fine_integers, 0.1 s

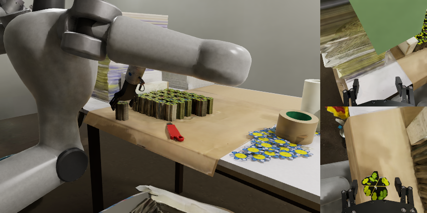R 272 41 58, 7 57 -82, 99 -11 1, 71. L 255 427 282, 74 -33 -58, -38 -93 4, 71. Camera -313 -764 319, 67 69 -26, 72 -70 1
27153,4053,5777,-19886,-17772,-6379,7060,25466,42737,28215,25800,-4807,13079,7060

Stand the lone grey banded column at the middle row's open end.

26987,4022,5189,-19994,-17667,-6258,3056,25466,42738,28215,25800,-4807,13079,7060
